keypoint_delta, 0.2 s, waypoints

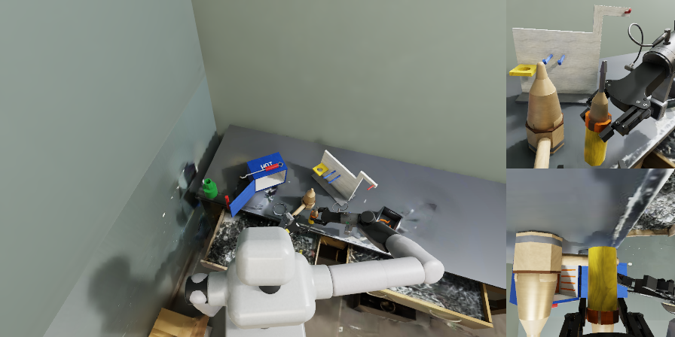R 282 1237 547, -82 46 33, -38 -1 -93, 39. L 228 1272 523, 80 30 52, 56 -6 -82, 70. Camera 1340, -2 83 56, 100 2 0

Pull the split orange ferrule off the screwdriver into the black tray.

R500500500485500464515501537 L518506500498509496501498499
